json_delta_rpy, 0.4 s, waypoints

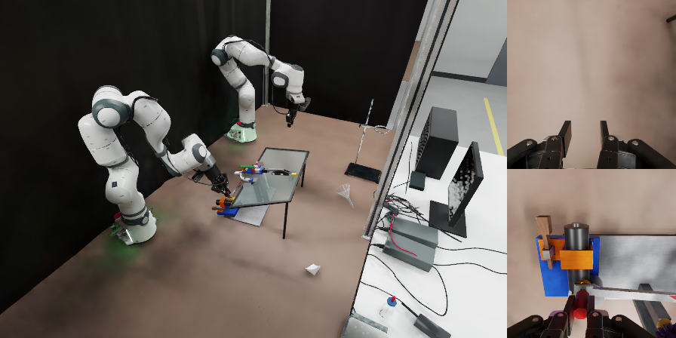R 295 -193 143, 52 9 -85, -16 99 1, 17. L 380 409 284, -4 1 -100, 3 -100 -1, 36. Camera 954 -1103 1122, -39 70 -60, 88 48 0

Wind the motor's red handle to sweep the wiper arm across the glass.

{"right": {"position": {"x": 8.7, "y": -35.1, "z": 1.3}, "rotation": {"roll": -0.1, "pitch": 0.1, "yaw": -0.7}, "grip": 0.00}, "left": {"position": {"x": 0.2, "y": 0.1, "z": -0.3}, "rotation": {"roll": 0.0, "pitch": 0.1, "yaw": 0.2}}}
